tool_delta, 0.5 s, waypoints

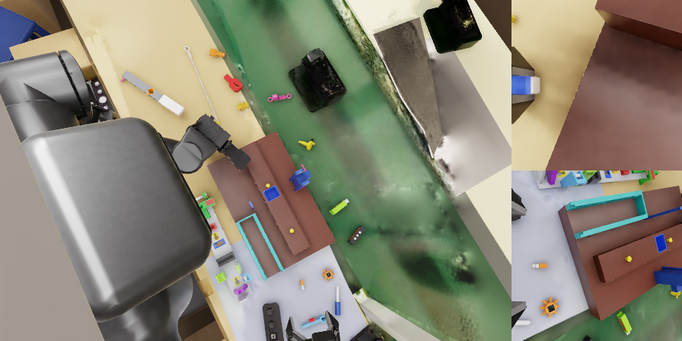R 134 822 -228, -9 81 58, 99 0 15, 83. L -153 956 268, -21 96 16, -63 0 -78, 18. Camera 973, 0 98 18, 100 0 0

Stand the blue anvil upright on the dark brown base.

R500500500500500500499 L490503449496523507484
